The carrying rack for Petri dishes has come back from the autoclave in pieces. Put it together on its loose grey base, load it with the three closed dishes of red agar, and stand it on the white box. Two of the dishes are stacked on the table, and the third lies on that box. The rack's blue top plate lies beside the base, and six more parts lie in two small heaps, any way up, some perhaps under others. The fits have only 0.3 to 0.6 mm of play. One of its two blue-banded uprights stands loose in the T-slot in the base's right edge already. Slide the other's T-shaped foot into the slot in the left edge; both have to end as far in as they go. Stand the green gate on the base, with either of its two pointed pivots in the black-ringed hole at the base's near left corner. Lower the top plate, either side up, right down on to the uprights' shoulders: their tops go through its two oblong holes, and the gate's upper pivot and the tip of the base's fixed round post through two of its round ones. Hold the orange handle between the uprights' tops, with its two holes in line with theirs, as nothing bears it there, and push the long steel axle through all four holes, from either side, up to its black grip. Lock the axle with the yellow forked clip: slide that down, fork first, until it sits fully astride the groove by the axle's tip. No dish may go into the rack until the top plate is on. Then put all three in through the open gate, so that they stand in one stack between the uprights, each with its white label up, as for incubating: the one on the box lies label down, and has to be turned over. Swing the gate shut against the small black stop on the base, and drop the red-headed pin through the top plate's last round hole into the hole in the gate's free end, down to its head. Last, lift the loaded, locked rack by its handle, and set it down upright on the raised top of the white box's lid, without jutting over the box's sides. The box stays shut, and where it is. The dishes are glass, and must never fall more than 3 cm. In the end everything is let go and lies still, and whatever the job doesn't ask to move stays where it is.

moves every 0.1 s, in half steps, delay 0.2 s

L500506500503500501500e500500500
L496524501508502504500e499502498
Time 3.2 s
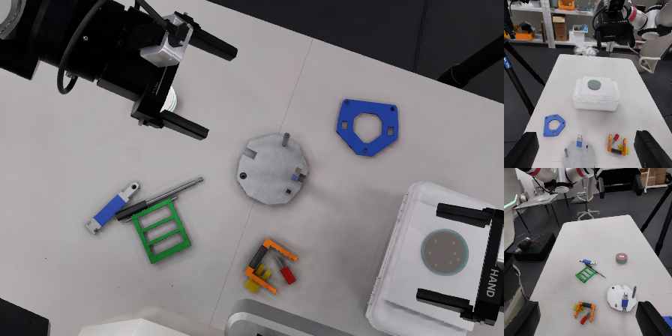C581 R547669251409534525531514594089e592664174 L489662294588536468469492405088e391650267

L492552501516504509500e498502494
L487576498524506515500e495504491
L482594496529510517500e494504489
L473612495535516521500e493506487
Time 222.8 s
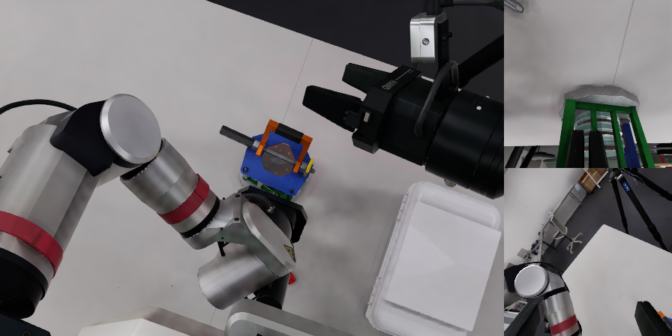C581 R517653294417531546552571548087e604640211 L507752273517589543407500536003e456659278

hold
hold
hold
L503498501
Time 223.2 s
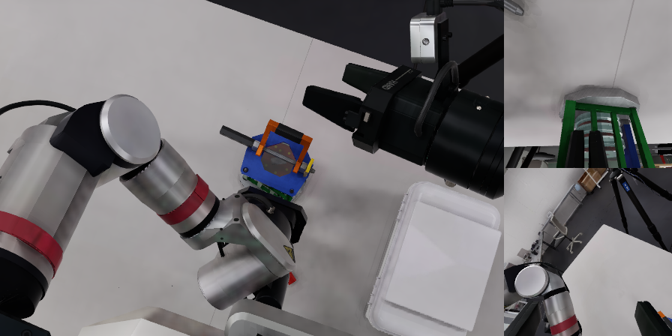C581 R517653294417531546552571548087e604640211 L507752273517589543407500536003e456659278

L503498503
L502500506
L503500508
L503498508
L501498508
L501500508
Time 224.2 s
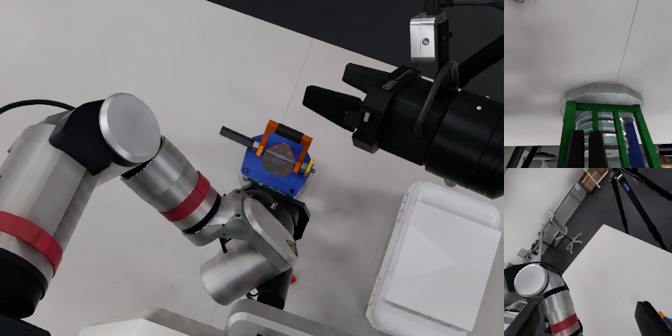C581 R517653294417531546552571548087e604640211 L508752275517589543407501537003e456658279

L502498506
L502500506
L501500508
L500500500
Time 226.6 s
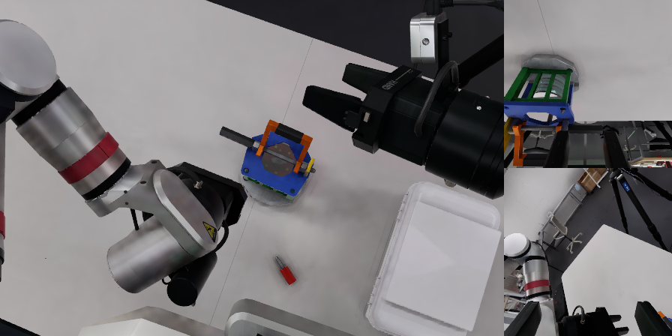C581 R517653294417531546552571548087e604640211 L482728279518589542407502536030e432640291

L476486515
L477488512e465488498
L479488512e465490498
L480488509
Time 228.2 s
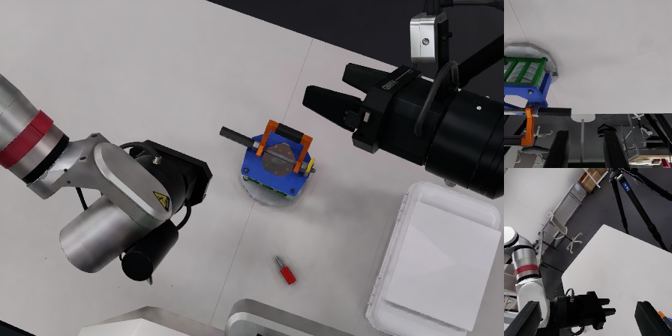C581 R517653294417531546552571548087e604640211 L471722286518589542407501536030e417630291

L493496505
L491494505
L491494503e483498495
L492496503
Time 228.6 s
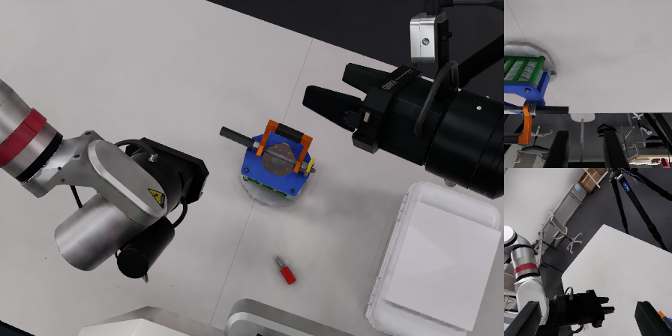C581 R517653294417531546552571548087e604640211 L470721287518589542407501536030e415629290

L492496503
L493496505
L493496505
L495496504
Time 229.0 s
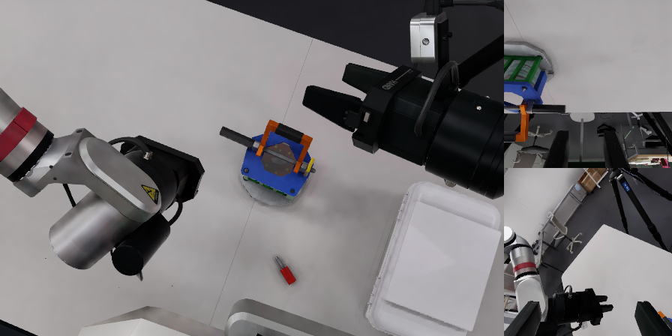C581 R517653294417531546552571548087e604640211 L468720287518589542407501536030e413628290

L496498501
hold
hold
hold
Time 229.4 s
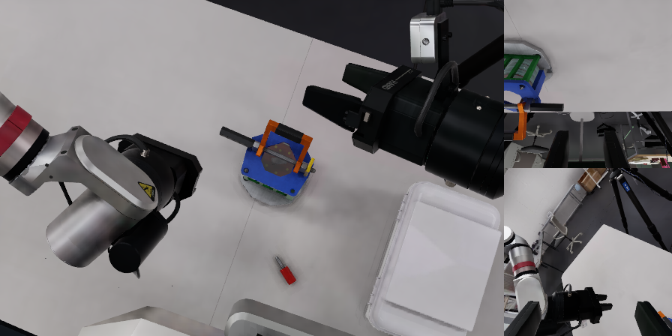C581 R517653294417531546552571548087e604640211 L468720288518589542407501536030e412628289

R502506499501500497500e500502500
R502518499501500496500e499506498
R501534496498500494500e497512497
R502552493497500491500e496518495
R503568490493500487500e494522494
R504582486493500486500e493526492
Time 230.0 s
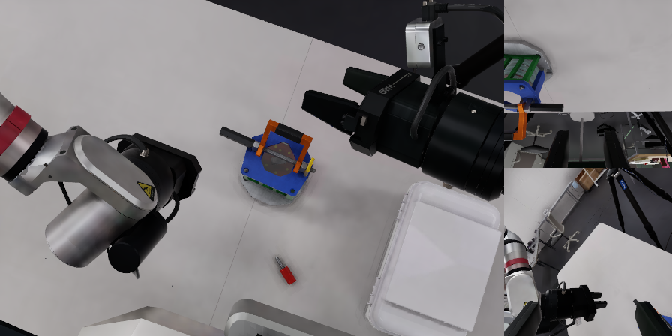C581 R518659293419535546556568548087e603642210 L468720288518589542407501536030e412628289

R505594483494500483500e492530488
R505604477493500481500e488534485
R505610471493500479500e488538483
R504616464493498479500e486540479
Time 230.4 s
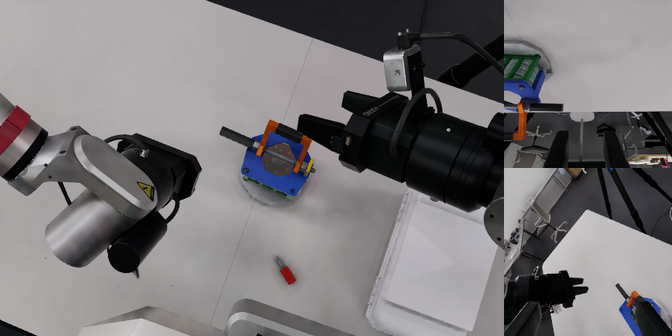C581 R519678290424548544565562545087e601648208 L468720288518589542407501536030e412628289

R504618458492498477500e484540478
R504620452491498475500e482542474
R502616446493496475500e479542471
R501614442493496475500e478542468
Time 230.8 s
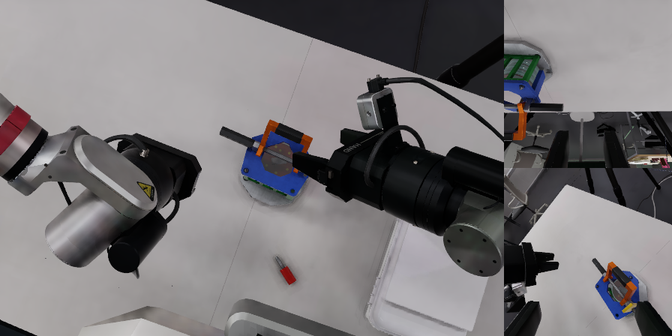C581 R521702282433562541574551543087e598656203 L468720288518589542407501536030e412628289

R501612438494496477500e477540466
R500604434496496476500e476538462
R497598431496496476500e473538461
R493588432498494477500e471536461
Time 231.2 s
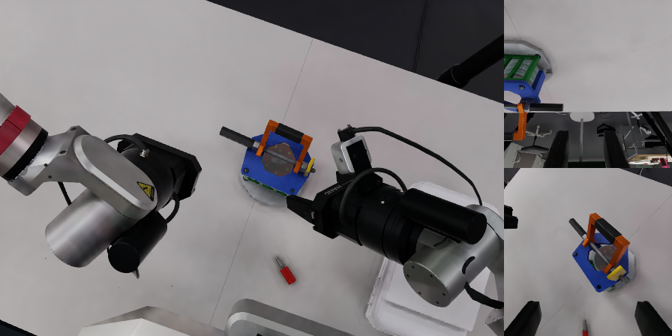C581 R522725270446575537582537544087e593664197 L467720288518589542407501536030e412628289

R493580432498496477500e471532459
R492570435499496479500e471530459
R488560436500494481500e471526459
R489552440500496483500e471524459
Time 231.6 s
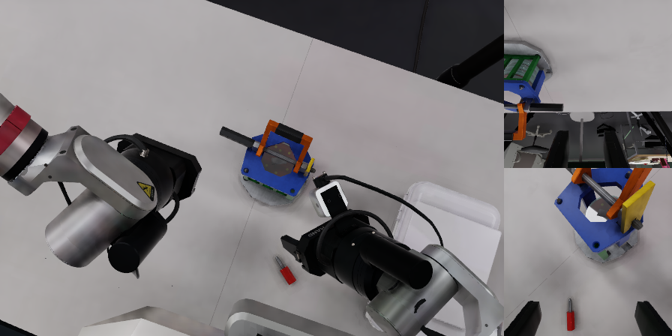C581 R521742257458584535585522547087e588671188 L467720288518589542407501536030e412628289

R487544445501496485500e471520461
R487536452501496485500e471518466
R487528456504498486500e473514467
R486522460504498488500e477512470
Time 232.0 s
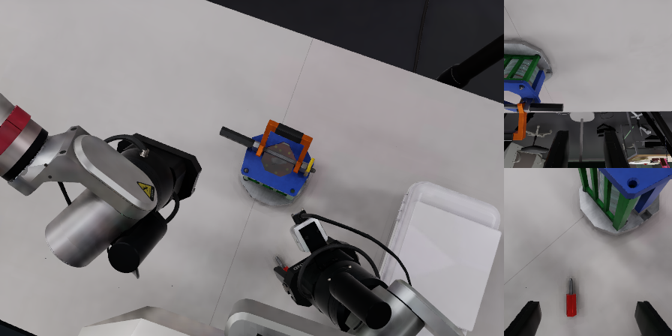C581 R519751247468588536586510551087e582675181 L467720288518589542407501536030e412628289

R485518465501498491500e478510474
R486512473502498493500e479508478
R490510478502498495500e485506482
R492506484501500496500e489504487
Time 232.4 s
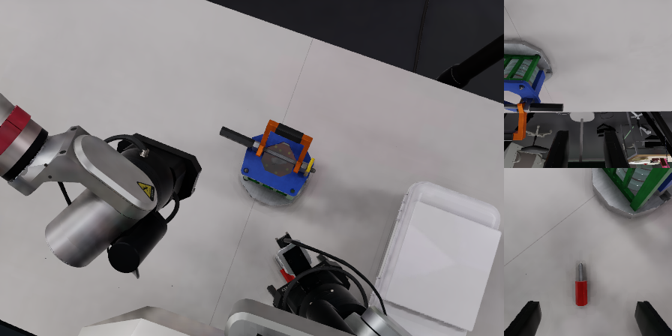C581 R517755240475589538585502552087e577677176 L467720288518589542407501536030e412628289

R494504489e493502492
R496500495e496500495
hold
hold
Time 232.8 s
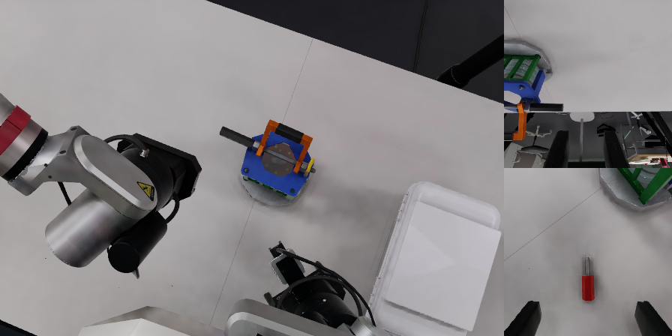C581 R516756238477589538585500552087e576678174 L467720288518589542407501536030e412628289

hold
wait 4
R500504500500500500460
R500506500502498499460
R501506502502498499460
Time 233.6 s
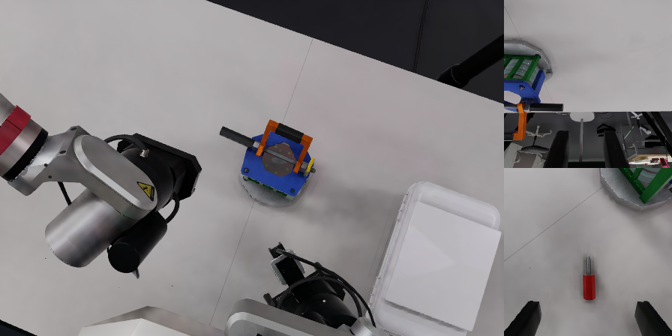C581 R516756238476589538585500552074e575678173 L467720288518589542407501536030e412628289

R500506500500498500476
R498506501500500500488
R499506504
R499506504
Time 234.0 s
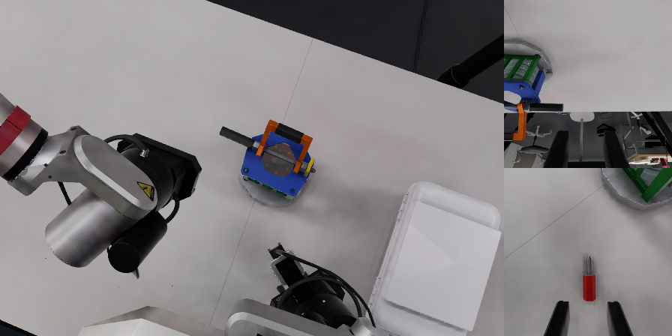C581 R516757238476589538585500553031e575678173 L467720288518589542407501536030e412628289

R501506504501498502500
R499506504
R503506503
R501506502
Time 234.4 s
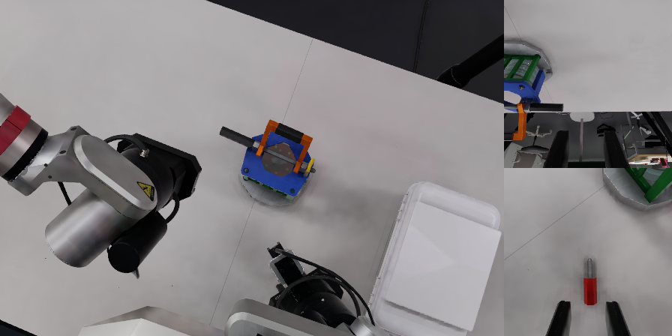C581 R515758238475589538585501553031e575678174 L467720288518589542407501536030e412628289

R499506504
R499506504
R499504504502498499500
R499506503
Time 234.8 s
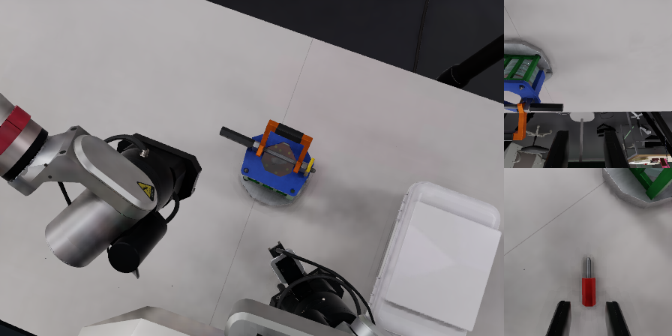C581 R516760239475589538585500553031e575679174 L467720288518589542407501536030e412628289

R499506503
R499502504
R499502504
R498504505
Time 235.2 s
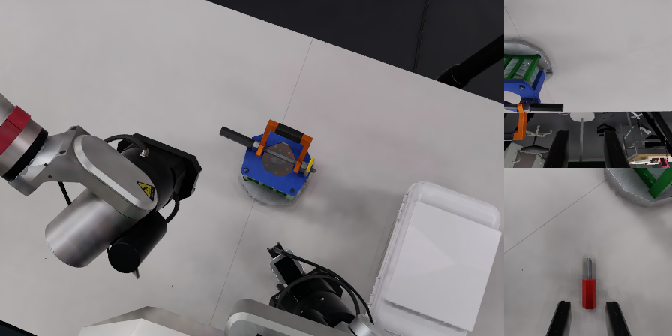C581 R515761239475589538584500554031e574679175 L467720288518589542407501536030e412628289

R498506505
R498506505
R499506504
R499504504
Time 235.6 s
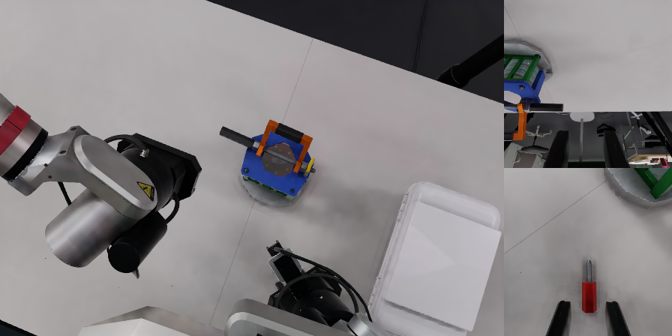C581 R515762239475589538584500554031e574679175 L467720288518589542407501536030e412628289

R499504504
R498504505
R498506505
R498506505
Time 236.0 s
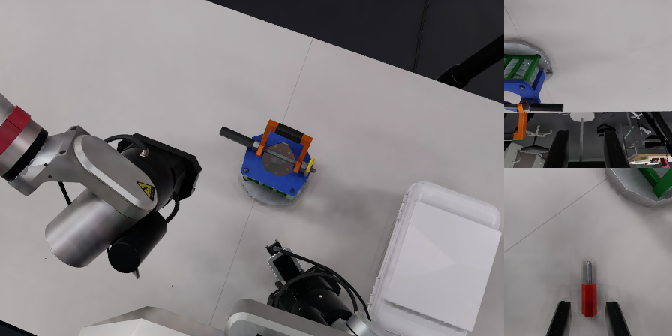C581 R515763240475589538584500554031e573680176 L467720288518589542407501536030e412628289

R500504506
R500504506
R498506505
R498506505
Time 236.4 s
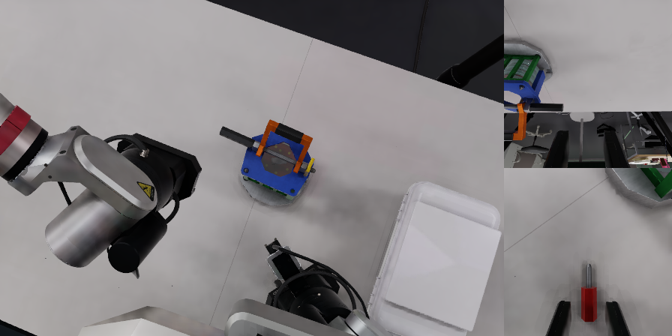C581 R515764240475589539584500554031e572680176 L467720288518589542407501536030e412628289

R498504505
R499504504
R499504504
hold
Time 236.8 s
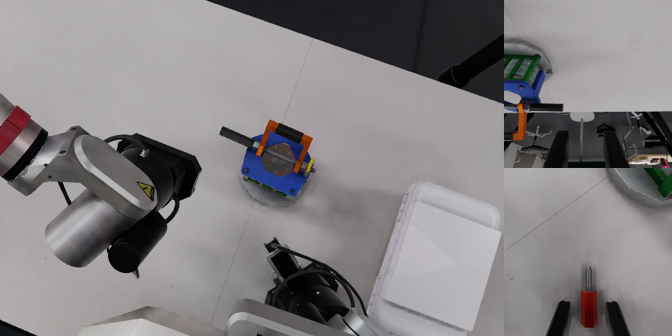C581 R514765241475589539584500554031e572681177 L467720288518589542407501536030e412628289

hold
hold
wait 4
R500500500500498500469
R500500500500498500469
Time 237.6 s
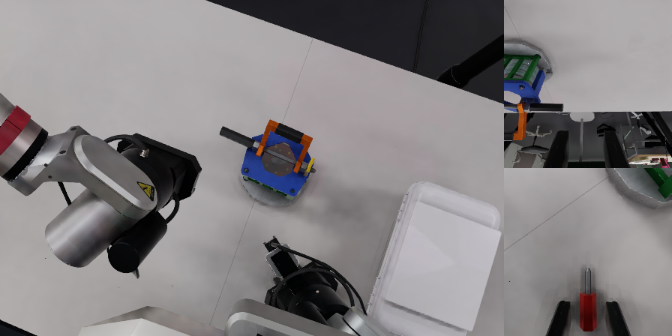C581 R514765241475589539584500554031e572681177 L467720288518589542407501536030e412628289

R502500499500500500483
R502500499500500500486
R502500499500500500486
R500500500500500500486
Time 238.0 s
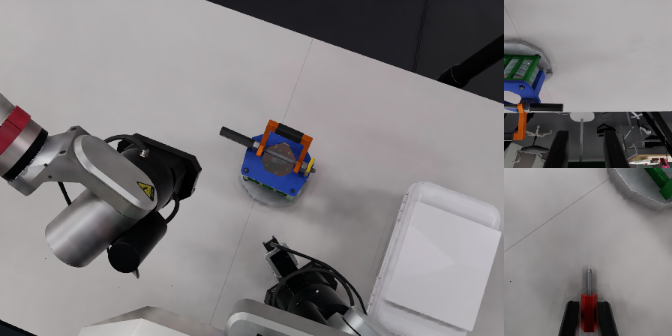C581 R514765241475589539584500555015e572680177 L467720288518589542407501536030e412628289

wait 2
R499490498
R499480498
R499452504495506504490
R501430510491512510490
R499432522488518515490
R500444523484522516490
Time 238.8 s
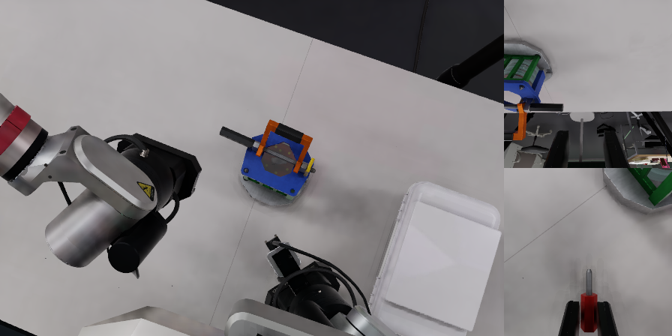C581 R514756242473589536586505551015e575679178 L467720288518589542407501536030e412628289

R500450525484522516490
R503452527484522516490
R502452525484522514490
R500452525486522514490
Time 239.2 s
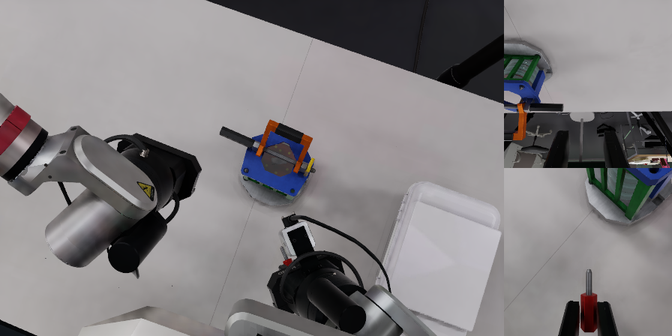C581 R514745246468590529592521534015e577678181 L467720288518589542407501536030e412628289

R499454526486522515490
R499454526485522518490
R499454526485524518490
R500454525484524516490
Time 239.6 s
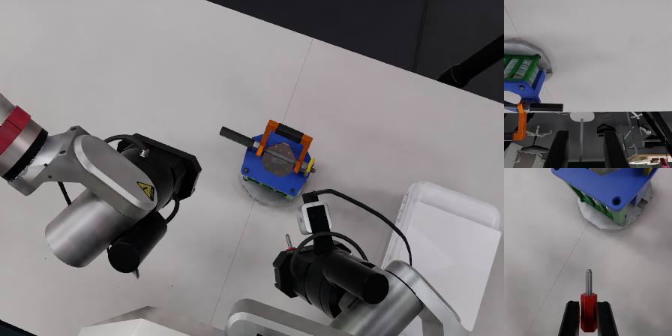C581 R514736250462589524592535515015e578678185 L467720288518589542407501536030e412628289

R499472515493512509490
R499490509
hold
hold
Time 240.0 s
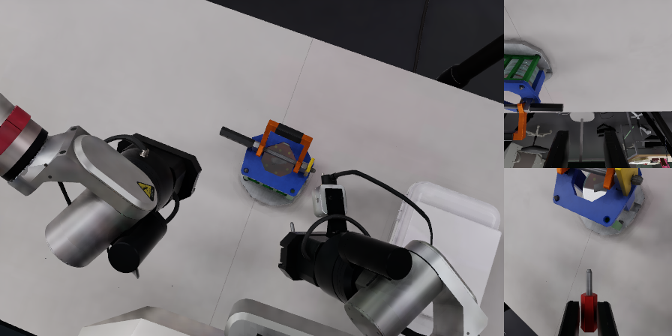C581 R515730253459588522591542503015e578678187 L467720288518589542407501536030e412628289

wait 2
R496500499497502503490e499500503
R489502500489512510490e499500503
R483506500480526520490e499500503
R477508500473536531490e500500500
R473508503465546538490e500500500
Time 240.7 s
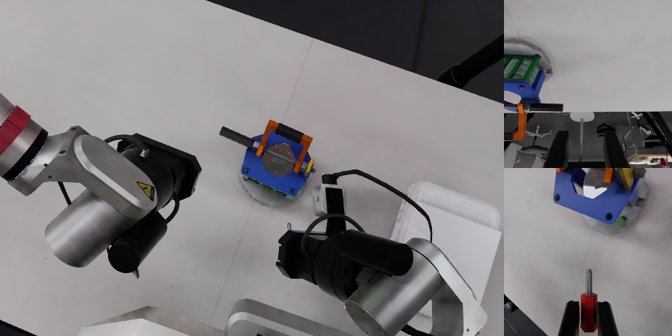C581 R512731253453586519587549491015e578678188 L467720288518589542407501536030e412628289

R475506509453556542490e499500503
R479502518448564546490e499500503
R486494533447570548490e499500503
R496492542443572550490e498500501
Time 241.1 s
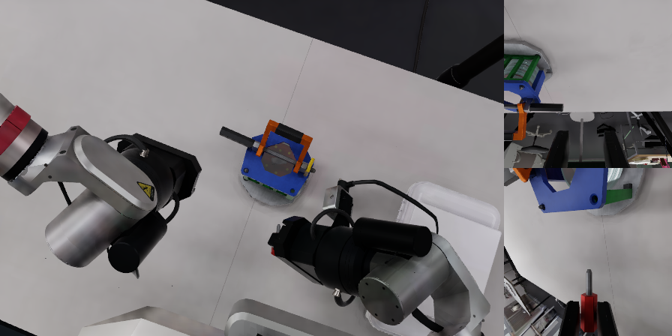C581 R506731255435574517554561442015e578678188 L467720288518589542407501536030e412628289

R507494549442572550490e499502503
R518496555445570549490e499500503
R529496558448566546490e499500503
R534498554453560540490e499500503
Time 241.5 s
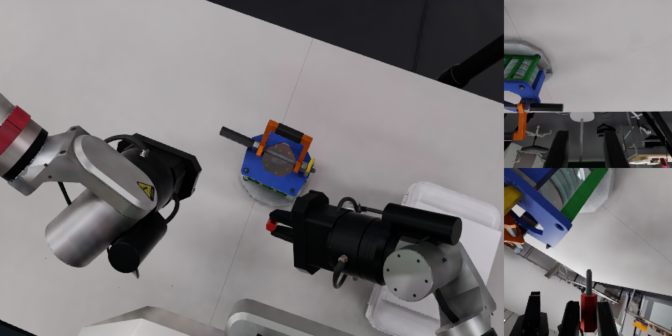C581 R507729265422555529492537407015e578678188 L467720288518589542407501536030e412628289

R534502547463550532490e499500503
R527502535473536525490e499500503
R518502521484520514490e498500501
R508500510496508506490e498500501
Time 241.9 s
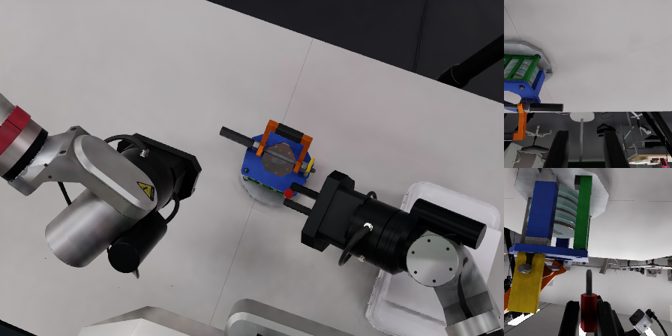C581 R513729275423546543452503412015e578678189 L467720288518589542407501536030e412628289

R503498503
hold
hold
hold
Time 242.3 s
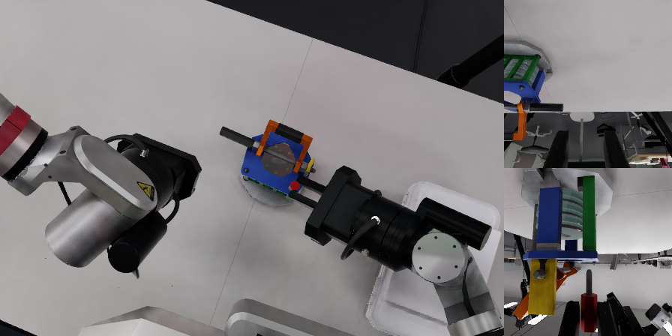C581 R514729276423545545449500414015e578679189 L467720288518589542407501536030e412628289

R499504498
R500506500
R500508500500498500490
R500506500
R499504503
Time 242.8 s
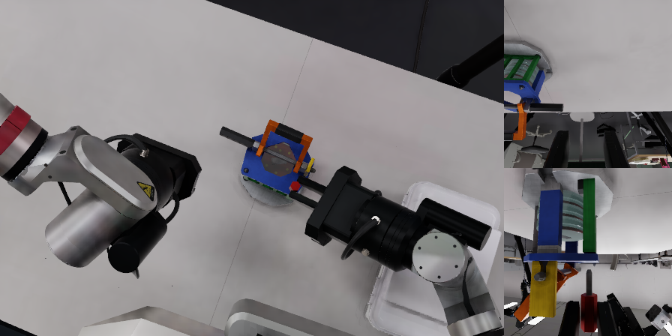C581 R514730276423545545450500413015e577679189 L467720288518589542407501536030e412628289

R499504503
R498504501
hold
R500504500
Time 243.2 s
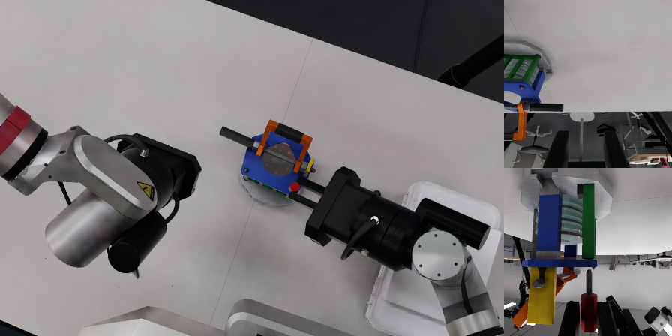C581 R514731276423545545450500413015e577679189 L467720288518589542407501536030e412628289

R500504500
R501504502
R501504502
R498504501
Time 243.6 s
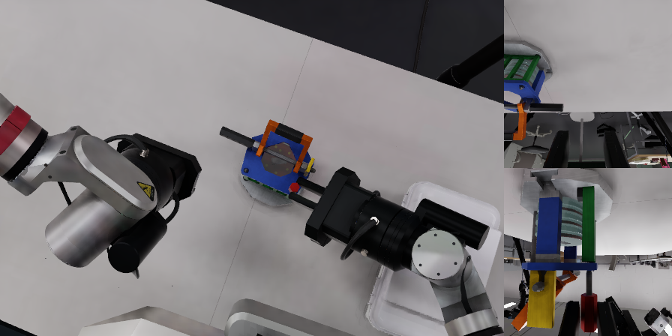C581 R514732276423545545450500413015e576679189 L467720288518589542407501536030e412628289

R498504501
R498504501
R501504502
R501506502
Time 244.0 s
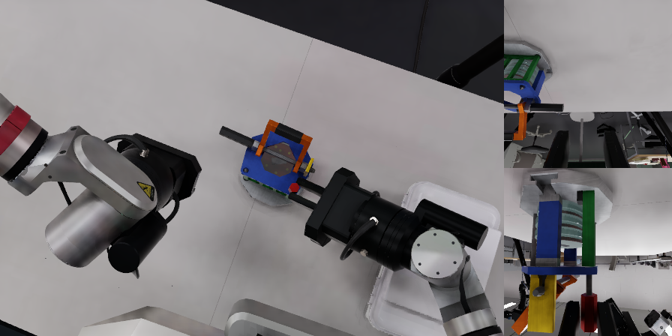C581 R514733276423545545450500413015e576680190 L467720288518589542407501536030e412628289

R500500500
R500500500
hold
hold
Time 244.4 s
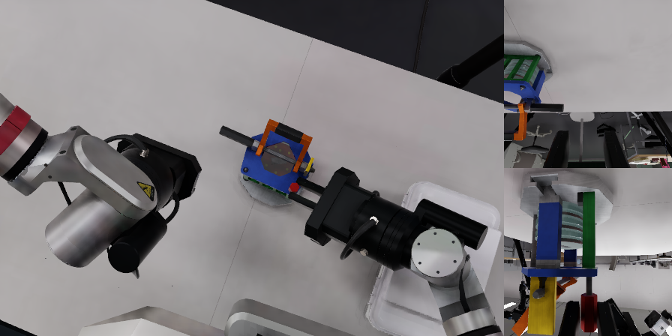C581 R514733276423545545450501413015e576680190 L467720288518589542407501536030e412628289

hold
hold
R498502501
hold
R498502501
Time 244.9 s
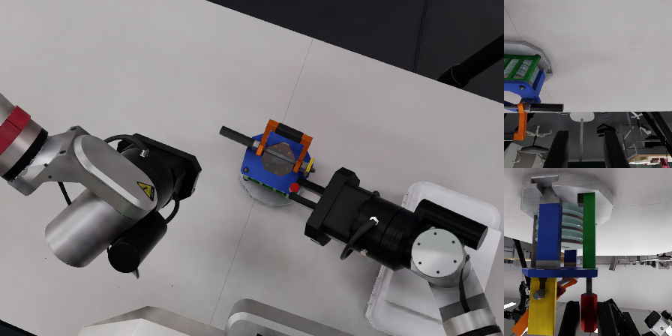C581 R514734276423545545450500413015e575680190 L467720288518589542407501536030e412628289

R498504501
R498506501
R500506500
hold
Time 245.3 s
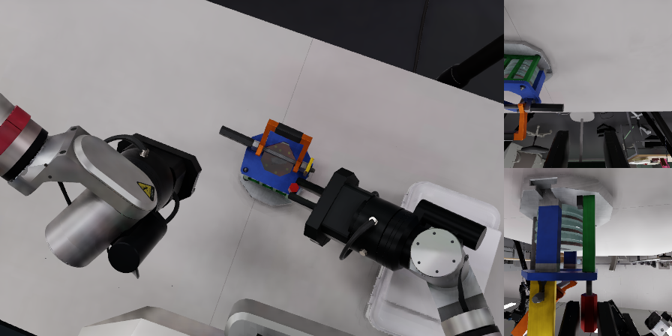C581 R514735276423545545450500413015e575680190 L467720288518589542407501536030e412628289

R498504501
R498506501
R498508501
R500508500
